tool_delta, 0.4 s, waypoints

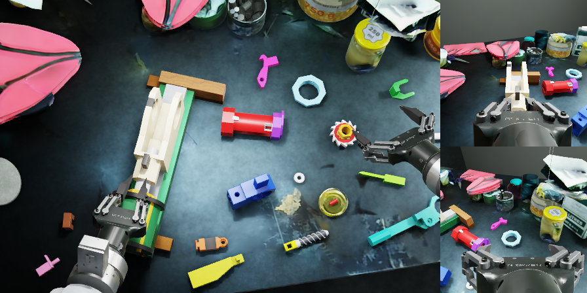R 288 1093 408, -39 58 71, 89 3 46, 102. L -147 1093 288, 20 50 84, 97 0 -23, 25. Camera 1278, 0 95 31, 100 0 0

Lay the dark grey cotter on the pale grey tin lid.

L503500550500500501499
